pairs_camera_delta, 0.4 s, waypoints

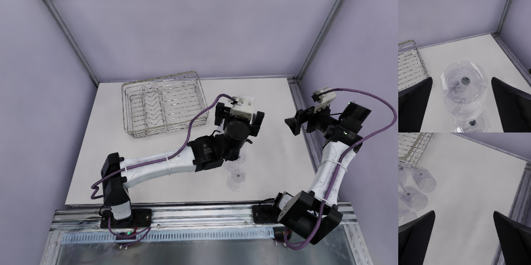R 363 -63 804, -42 -54 73, 89 -41 21, 90. L 136 -68 728, 30 -78 55, 96 25 -16, 89. Camera 947, -2 -51 -86

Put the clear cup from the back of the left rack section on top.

R: position x=-1 y=+0 z=+0 rotation rx=-0.3 ry=-0.1 rz=+0.1 grip=+1 | L: position x=-30 y=-12 z=-57 rotation rx=+0.1 ry=+0.3 rz=-0.2 grip=+1
